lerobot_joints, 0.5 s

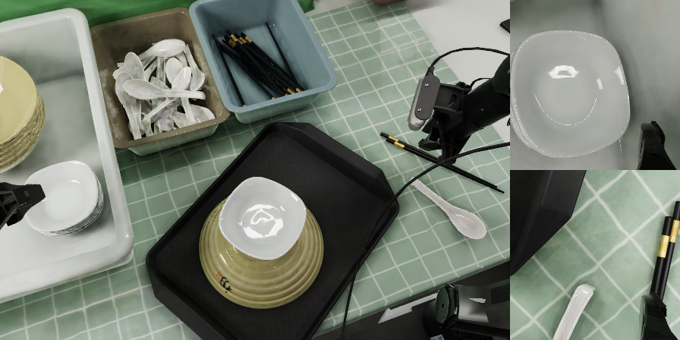R joints -29 90 -54 18 53 -92, 285 -391 94, 23 13 -96, 80 -60 11, 27. L joints 17 79 -54 -50 53 41, 339 255 183, 53 -49 -70, -15 -86 49, 20. Camera 7 21 749, 43 -14 -89, -31 -95 0
{"right_j1.pos": -29.1, "right_j2.pos": 89.7, "right_j3.pos": -54.0, "right_j4.pos": 17.7, "right_j5.pos": 53.2, "right_j6.pos": -92.3, "right_grip.pos": 27, "left_j1.pos": 16.8, "left_j2.pos": 79.5, "left_j3.pos": -53.5, "left_j4.pos": -50.4, "left_j5.pos": 53.3, "left_j6.pos": 40.7, "left_grip.pos": 20}

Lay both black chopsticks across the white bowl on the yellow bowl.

{"right_j1.pos": -33.2, "right_j2.pos": 98.3, "right_j3.pos": -62.5, "right_j4.pos": 17.6, "right_j5.pos": 57.5, "right_j6.pos": -87.3, "right_grip.pos": 28, "left_j1.pos": 17.3, "left_j2.pos": 82.9, "left_j3.pos": -54.4, "left_j4.pos": -50.7, "left_j5.pos": 51.1, "left_j6.pos": 34.4, "left_grip.pos": 20}
